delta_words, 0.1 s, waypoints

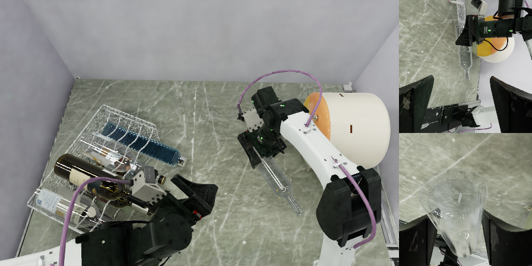R 178 790 357, -17 98 8, 85 10 52, 61. L -9 618 194, 37 39 84, 59 -80 11, 86. Camera 900, -1 87 50, 100 2 0

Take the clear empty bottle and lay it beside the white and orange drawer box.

R right 49 down 72 away 11 tipnear 4 ccw 1 tipright 13 close 41 L right 1 down 2 tipnear 1 tipleft 1 open 1
